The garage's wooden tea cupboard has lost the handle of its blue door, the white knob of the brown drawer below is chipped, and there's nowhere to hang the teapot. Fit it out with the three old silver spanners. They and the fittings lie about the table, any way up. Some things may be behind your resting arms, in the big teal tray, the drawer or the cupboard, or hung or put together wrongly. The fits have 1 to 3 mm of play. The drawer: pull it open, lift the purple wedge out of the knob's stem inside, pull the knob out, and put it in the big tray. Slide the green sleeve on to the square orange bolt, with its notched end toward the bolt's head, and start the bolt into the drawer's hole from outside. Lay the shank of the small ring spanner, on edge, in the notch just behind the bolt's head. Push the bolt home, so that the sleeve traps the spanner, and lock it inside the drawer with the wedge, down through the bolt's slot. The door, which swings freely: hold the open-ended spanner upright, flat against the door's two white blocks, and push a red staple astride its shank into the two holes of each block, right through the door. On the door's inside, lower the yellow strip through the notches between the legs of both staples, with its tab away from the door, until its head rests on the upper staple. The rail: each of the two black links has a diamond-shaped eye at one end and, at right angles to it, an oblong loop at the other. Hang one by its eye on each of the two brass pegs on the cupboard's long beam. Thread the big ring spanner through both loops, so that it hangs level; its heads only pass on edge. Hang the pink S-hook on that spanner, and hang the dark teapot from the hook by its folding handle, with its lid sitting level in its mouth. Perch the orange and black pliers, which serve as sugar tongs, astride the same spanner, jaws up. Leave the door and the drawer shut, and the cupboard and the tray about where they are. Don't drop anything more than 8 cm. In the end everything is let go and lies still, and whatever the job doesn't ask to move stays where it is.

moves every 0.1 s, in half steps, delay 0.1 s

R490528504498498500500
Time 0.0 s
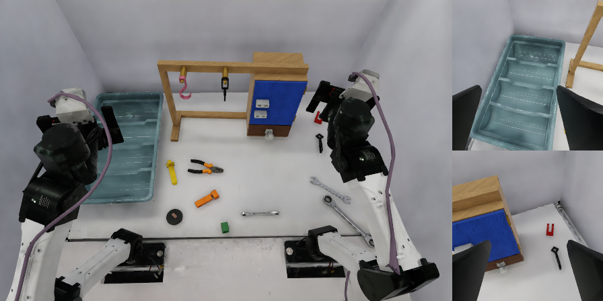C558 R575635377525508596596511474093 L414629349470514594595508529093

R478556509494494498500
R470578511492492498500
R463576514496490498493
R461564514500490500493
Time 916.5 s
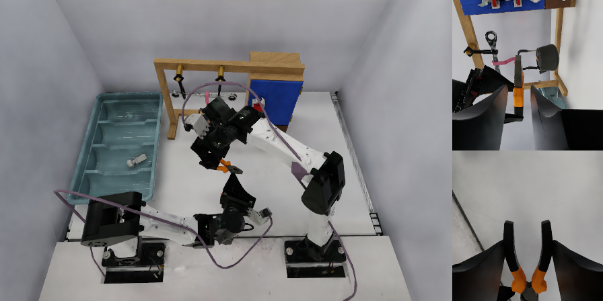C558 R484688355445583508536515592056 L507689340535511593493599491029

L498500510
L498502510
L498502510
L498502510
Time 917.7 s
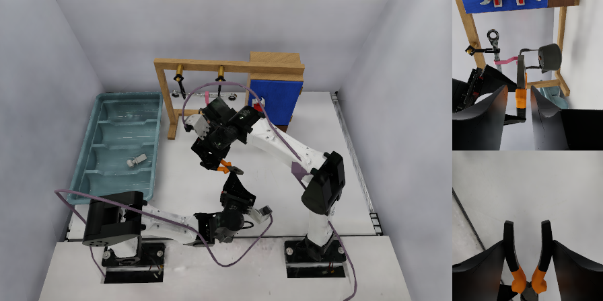C558 R485688355446584508536515592056 L506688341534510594493599492029

R498498502 L502504500
R498498502 L502506500
R498498502 L502504500
L500504500
L502504500
L502504500
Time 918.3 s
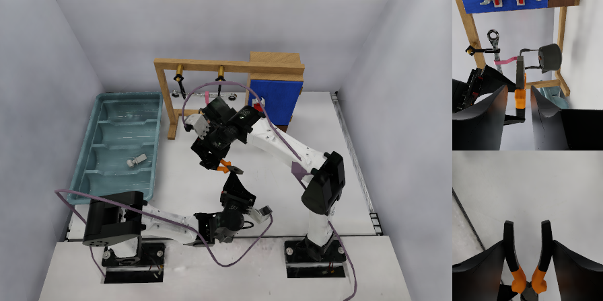C558 R484688355446584508536515592056 L506688342534510594493599492029

L500504500
L500504500
L500504500
L504504510
L509506518
L509506518
L513504517
L517498515498504498500
L519494515
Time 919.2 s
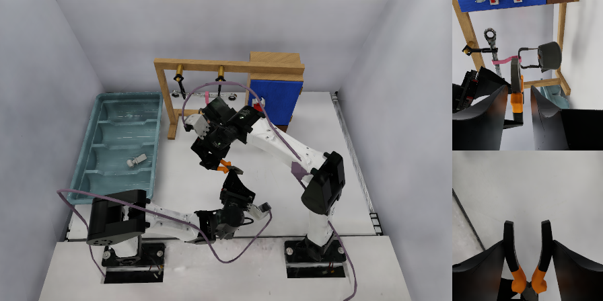C558 R484688355446584508536515592056 L506689344532510594492599492029

L517496513
L515500513
L515504513
L515502513
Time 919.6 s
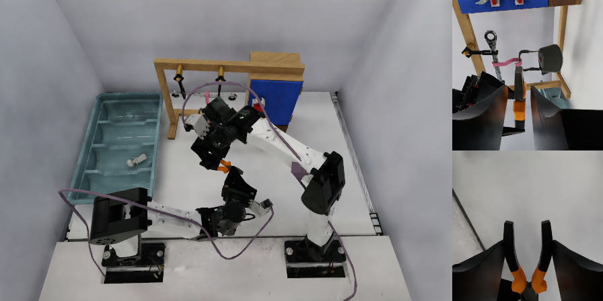C558 R484688355446584508536515592056 L507689347532510594493599492029

L514498509
L512498503
L512496499
L510496500
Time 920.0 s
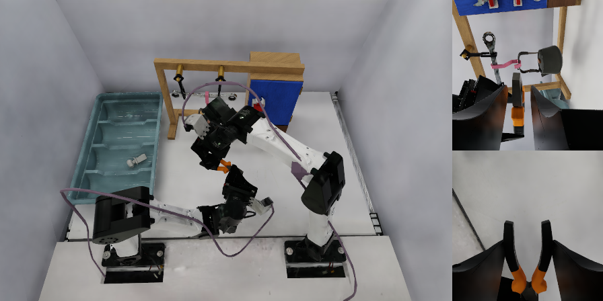C558 R484688355446584508536515592056 L508690348532511594492599491029

L510496500
L510496500
L508498500
L508498500
L508498500
L506498500
L506498500
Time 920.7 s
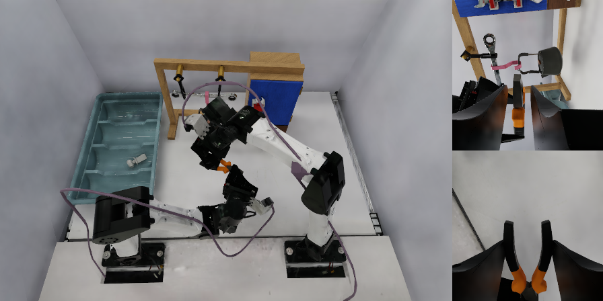C558 R484688355446584508536515592056 L508689348533511594492599491029

L506498500
L506498500
L506498500
L504498500
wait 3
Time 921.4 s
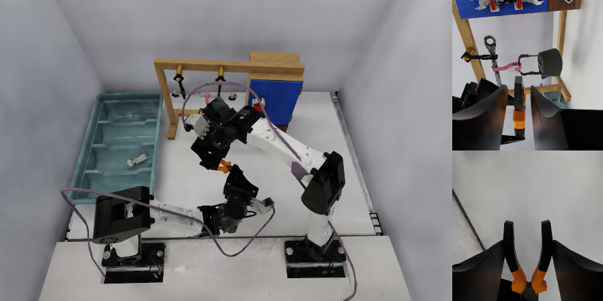C558 R484688355446584508536515592056 L509689348533511594493599491029

L500500500500500500470
L500500500500500500470
L500500500500500500481
L500498500500500500490
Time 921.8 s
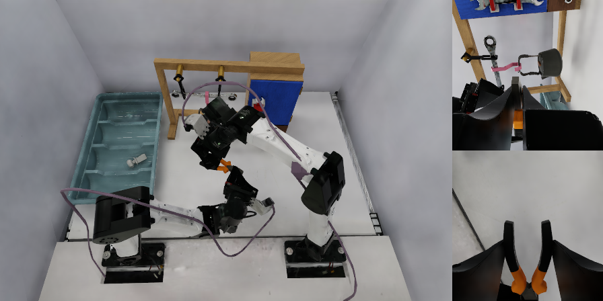C558 R484688355446583508536515592056 L509689348534511594492599491010

L500498500500500500490
L500498500500500500490
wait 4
R500502500500500500514
R500500500500500500513
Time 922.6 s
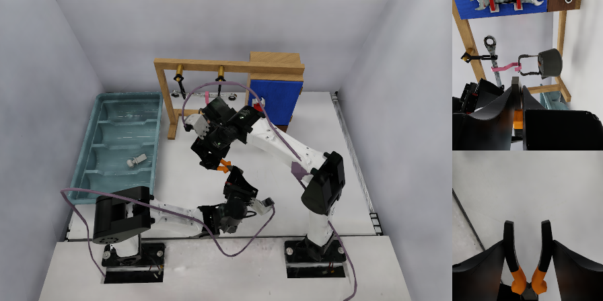C558 R484688355446583508536515592056 L509689348534511594492599491010

R500500500500500500513
hold
hold
hold
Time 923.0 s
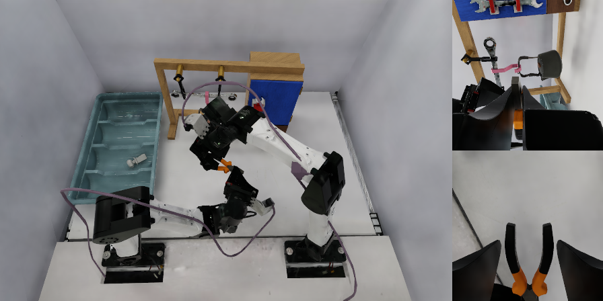C558 R484688355445583508536515592068 L509689348535511593492599491010

hold
R514484497
R526468495
R548436490
R569414485
R563428485
R553450486
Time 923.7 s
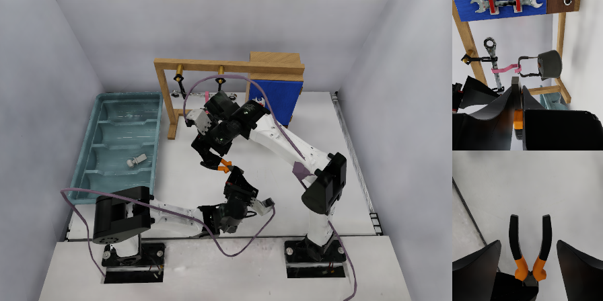C558 R487681355444583508536515592068 L509689348535511593492599491010

R537476480
R525494483498498494500
R519494487
R518492491
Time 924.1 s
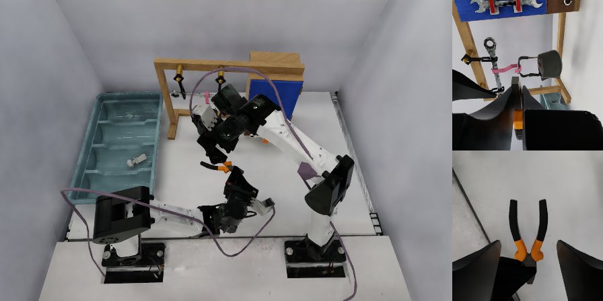C558 R490677355445583508536515592068 L509689348535511593492599491010

R518492493
R518492493
R516492493
R516492493
R516492493
R516492493
R516492493
R516492493
R514490495
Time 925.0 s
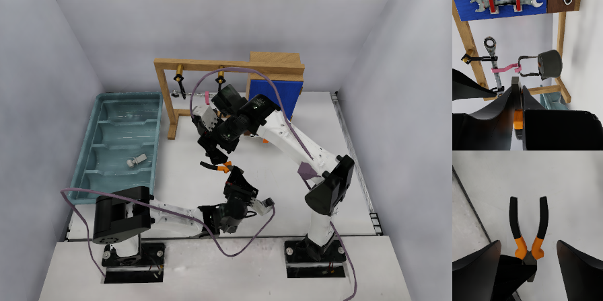C558 R491677354445583508536515592068 L509689348534511593492599491010

R510492498
R506498498
hold
hold
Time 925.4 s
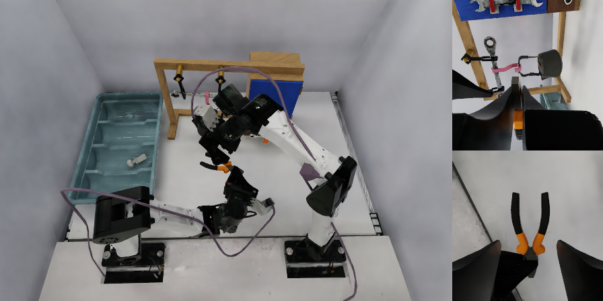C558 R492676353445583508536515592068 L509689348534511593492599491010

hold
R520496503506508506500 L471492489502498492491
R536494506512514509500 L445482481501494484491
R548492508517520513500 L419476472503492476491
R535488518519520513500 L427482475503494478491
R527490527519522515500 L429484477501494476491
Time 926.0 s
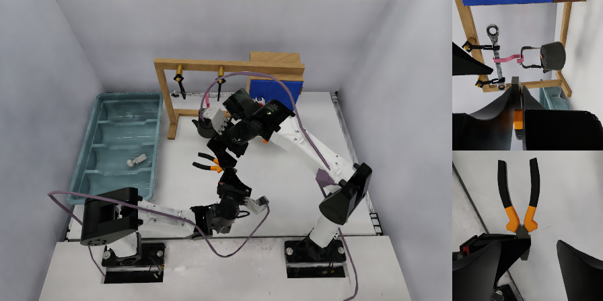C558 R498675351443581513538513592068 L502685347532508595498600492010

R527500531519524515500 L429488479499496474491
R538508532519528515500 L417488478499496472491
R548500532523530519500 L409480484498496466491
R546488534527532523500 L411478490496496464491
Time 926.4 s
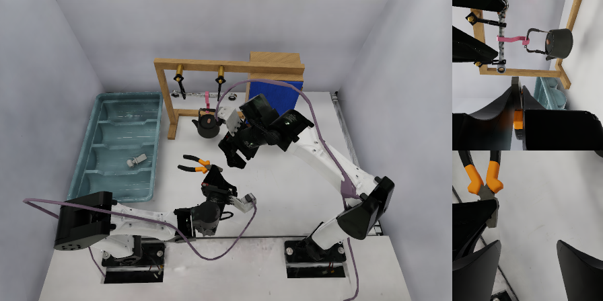C558 R505674352440576524545508589068 L490680345529503596513599493010

R542488534525530521500 L424484496494498466491
R542488536525532521500 L428488505493500468491
R546492538525532521500 L429494515491498472491
R542498536521530519500 L443506517491500480491
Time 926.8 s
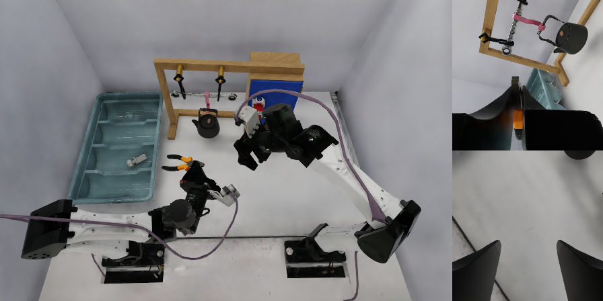C558 R513671353436566540554502584068 L476670344525496597537593494010

R548492536523532521500 L453504522489504478491
R550488538527532523500 L463504528487508479491
R542494534521530519500 L477510527487510485491
R548492534523530521500 L483494533487512477491
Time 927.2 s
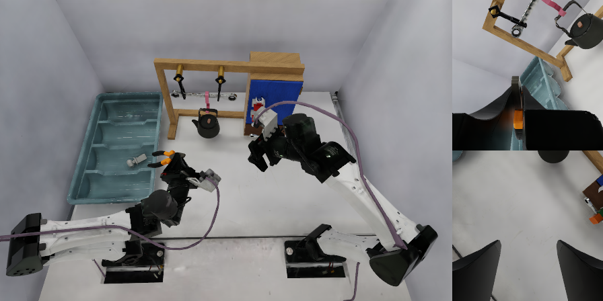C558 R522671354437555554564499577068 L463665348516495599553585495010

R550486538525532523500 L492480540489514470491
R544496536521528519500 L502484536489514474491
R550490534523530521500 L504478542489514468491
R552484534525530523500 L510476548488516465491
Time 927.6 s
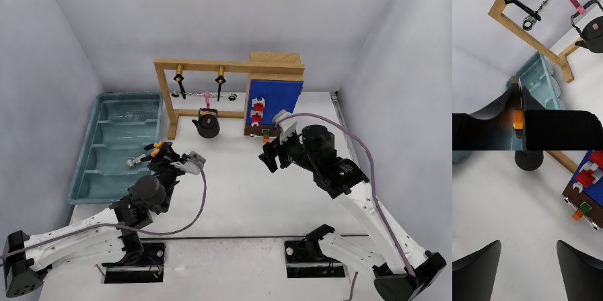C558 R531669355440543567573496568068 L455660354512496599565576495010

R546494532519526521500 L514482543489516470491
R552490532521528521500 L514476553490514466491
R550486532523528523500 L529478559488516465491
R543492528519524521500 L533484557489516468491
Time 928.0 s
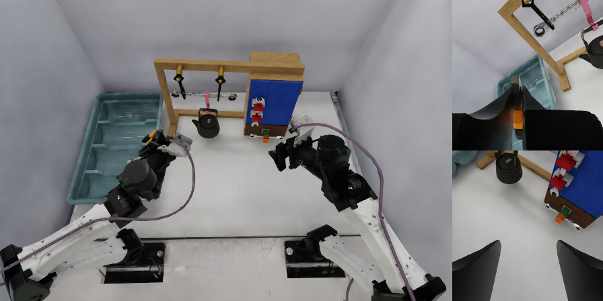C558 R539667357446530579582495558068 L451653361509495599578563496010

R547490526521524523500 L533476565488514465491
R547482526523524523500 L539472564490514462491
R543486526521520523500 L535470562492512462491
R525492523513514517500 L539462568494510460491
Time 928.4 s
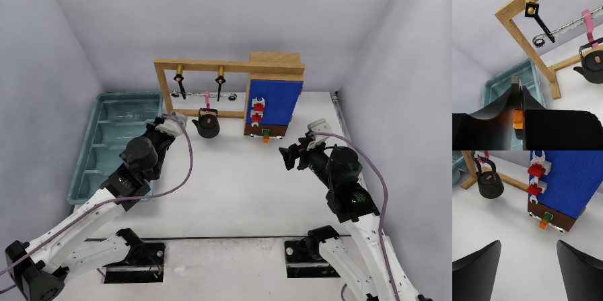C558 R548665358455516588589496546068 L451649371507500600586551494010

R507494520509506514500 L545466572494510460491
R495498516504500510500 L547468574494510460491
R495504514500500508500 L552468576496508460491
R495508514 L556468576496508462491
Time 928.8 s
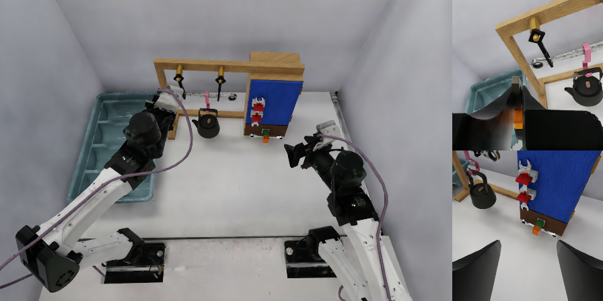C558 R551663359459510591591498542068 L454643382505501600593536495010

R497508514 L560466577496506462491
R497508514 L564464581498506462491
R497508514 L564468579498504464491
R497508514 L562470577498502464491
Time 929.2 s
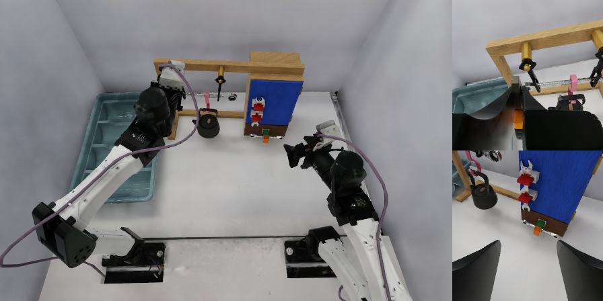C558 R551663359458510590591498542068 L460636393504501600598520496010

R497508514 L551480560499502472491
R499508516 L541488558499502476491
R497508514 L532498553499502480491
R499508514 L531496555499502482491
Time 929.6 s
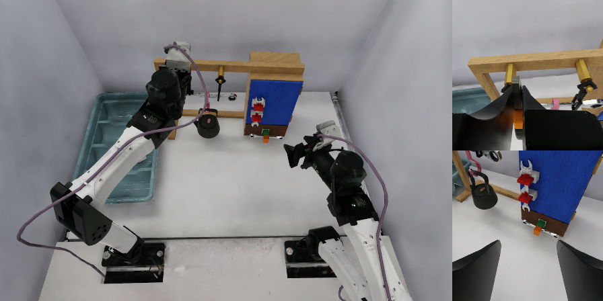C558 R551663359458510590591498542068 L467632402504501600600509496010

R497508514 L526500549499502484491
R497508514 L522506543499504488491
R497508514 L518508537500504492491
R499510516 L516508533500504494491
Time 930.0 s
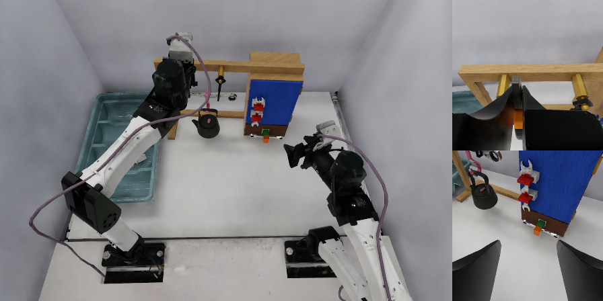C558 R551663359458510590591498542068 L468631408502501600600504498010

R499508516 L517510531502506494491
R499508514 L517510529502506494491
R497510514 L517508529502506494491
R497508514 L519506531502508494491
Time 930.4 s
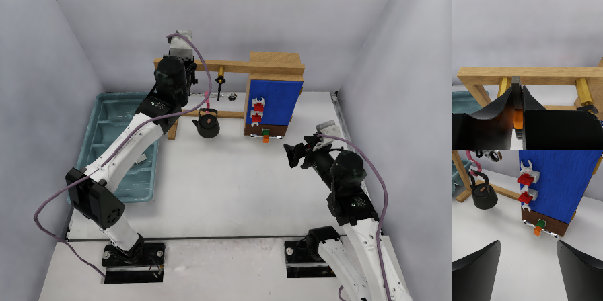C558 R551663359458510590591498542068 L468632411500502600600504500010

R497508514 L521502527504508494491
R497508514 L521502519504510494491
R497508514 L521502515504510494491
R497510514 L523500513504510494491
